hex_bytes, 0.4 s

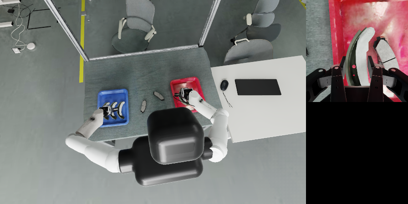R 208 1175 517, -4 95 32, 99 1 11, 41. L -347 1189 395, -4 95 30, -99 1 -15, 51. Camera 1260, -2 93 36, 100 2 0

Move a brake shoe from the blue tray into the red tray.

80781A8117DF7E3825FFF81180A82B7FC7FE8096DE
